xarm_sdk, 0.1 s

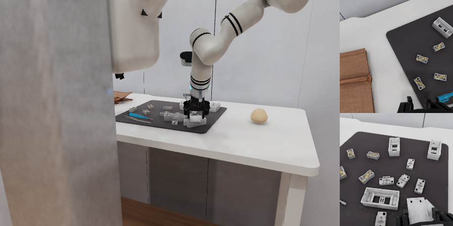R 293 -119 43, 60 23 -77, 37 -93 0, 47. L 345 240 157, 24 -11 -97, -42 -91 0, 27. Camera -517 -386 295, 87 40 -28, 41 -91 0
right.set_servo_cartesian([292.9, -118.6, 43.1, 179.6, -40.1, 22.0])
right.set_gripper_position(638)
left.set_servo_cartesian([345.0, 240.2, 156.8, -179.9, -15.0, -25.1])
left.set_gripper_position(374)

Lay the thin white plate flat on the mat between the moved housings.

right.set_servo_cartesian([293.0, -118.3, 42.7, 179.6, -40.1, 22.0])
right.set_gripper_position(364)
left.set_servo_cartesian([344.9, 240.2, 156.8, -179.9, -15.1, -25.1])
left.set_gripper_position(381)
